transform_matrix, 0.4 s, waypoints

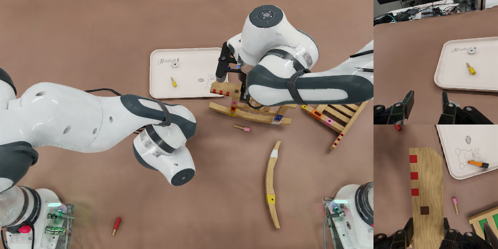R 341 -167 181, -2 -4 -100, 97 -25 -1, 43. L 334 137 85, 80 30 -52, 22 -95 -21, 42. Camera -82 7 1034, 35 2 -94, -1 -100 -2
right matrix: 0.252 0.968 -0.017 0.341 0.967 -0.252 -0.044 -0.167 -0.047 -0.006 -0.999 0.181; gripper: 0.043
left matrix: 0.559 0.218 0.800 0.334 -0.057 -0.953 0.299 0.137 0.828 -0.213 -0.520 0.085; gripper: 0.042

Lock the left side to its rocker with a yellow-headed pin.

right matrix: 0.245 0.969 -0.021 0.341 0.968 -0.245 -0.048 -0.167 -0.051 -0.008 -0.999 0.181; gripper: 0.003
left matrix: 0.635 0.336 0.695 0.388 0.177 -0.940 0.292 0.119 0.752 -0.062 -0.657 0.070
